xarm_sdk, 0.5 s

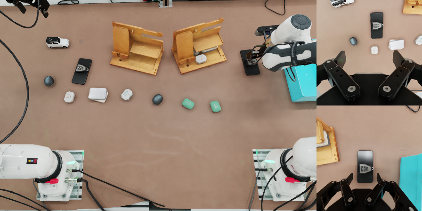R 529 -472 77, 18 1 -98, 8 -100 1, 83. L 541 508 419, -4 6 -100, -23 -97 -5, 88. Camera -48 26 1045, 32 2 -95, -1 -100 -3
right.set_servo_cartesian([529.3, -472.5, 77.0, 179.5, -10.5, 4.7])
right.set_gripper_position(802)
left.set_servo_cartesian([540.9, 508.2, 418.8, -177.3, 2.8, -13.2])
left.set_gripper_position(846)

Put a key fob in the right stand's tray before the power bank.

right.set_servo_cartesian([537.3, -471.5, 58.8, 180.2, -9.0, 5.2])
